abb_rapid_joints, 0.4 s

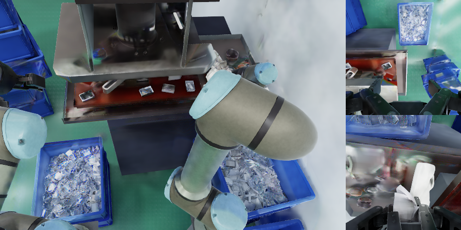R joints 48 -82 125 -161 -62 -42, 571 -425 172, 61 8 -79, -12 99 0, 30. L joints 71 -127 112 -103 -83 -15, 372 297 440, 47 -3 -88, 2 100 -2, 88. Camera -113 5 995, 53 -16 -83, -17 -98 8
T_ROB_R: MoveAbsJ [47.6,-81.7,125.4,-161.1,-62.0,-42.0], vmax, fine, tool0;
T_ROB_R: g_MoveTo 29.6;
T_ROB_L: MoveAbsJ [71.3,-126.8,112.0,-103.1,-83.2,-15.5], vmax, fine, tool0;
T_ROB_L: g_MoveTo 87.6;

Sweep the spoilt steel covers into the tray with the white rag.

T_ROB_R: MoveAbsJ [48.7,-106.3,133.7,-143.3,-65.2,-40.5], vmax, fine, tool0;
T_ROB_R: g_MoveTo 0.1;
